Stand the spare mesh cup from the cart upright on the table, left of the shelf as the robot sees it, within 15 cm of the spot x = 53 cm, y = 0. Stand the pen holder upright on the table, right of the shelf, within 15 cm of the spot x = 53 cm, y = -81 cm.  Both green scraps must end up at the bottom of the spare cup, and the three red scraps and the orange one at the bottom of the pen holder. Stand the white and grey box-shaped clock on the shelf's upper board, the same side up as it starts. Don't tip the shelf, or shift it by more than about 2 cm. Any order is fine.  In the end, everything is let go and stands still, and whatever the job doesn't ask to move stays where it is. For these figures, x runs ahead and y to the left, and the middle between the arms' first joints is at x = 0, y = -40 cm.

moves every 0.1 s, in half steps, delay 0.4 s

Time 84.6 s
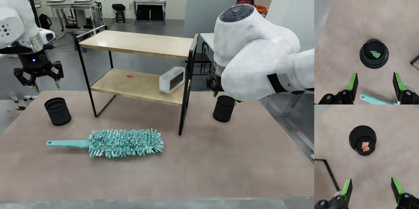C537 R568593381529589536577501436074e601501257 L398591390489598519585500552065e392500262

R479492473509500492500
R461492468512500489500
R445488451516498488500
R470488468511500494500
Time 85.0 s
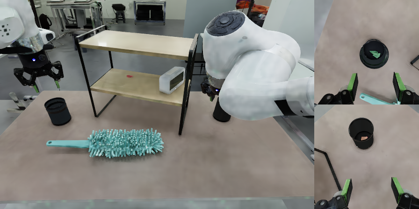C537 R562592371534584542577501437074e602503249 L398591390489598519585500552065e392500262

R469492483511500494500
R451494483514498491500
R429492472516498488500
R458490484509500492500
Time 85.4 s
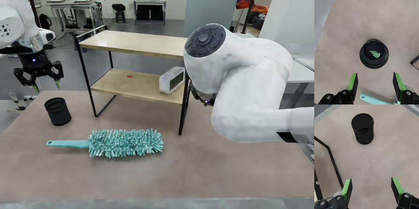C537 R554591364539578549578500438074e601504244 L398591390489598519585500552065e392500262

R459490501508500494500
R441492506512500492500
R419494498516500488500
R451494501511500494500
